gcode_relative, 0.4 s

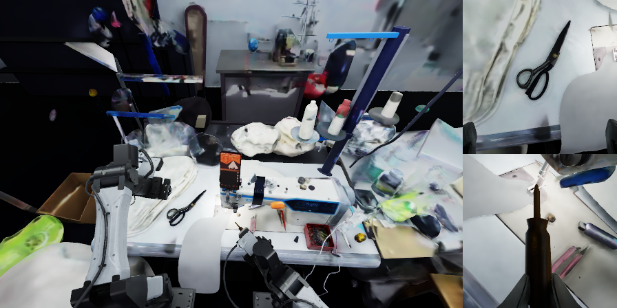R 200 -88 90, 79 36 -50, 58 -70 41, 16. L 273 245 293, 48 -8 -88, -10 -99 3, 91. Camera -120 -37 882, 70 4 -71, 5 -100 0

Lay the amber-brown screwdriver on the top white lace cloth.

T1 G91 G1 X1.0 Y57.1 Z20.8 A-11.0 B-12.6 C22.9 S10.4
T2 G91 G1 X-17.2 Y-44.4 Z-54.6 A-9.4 B-1.3 C-23.9 S72.7
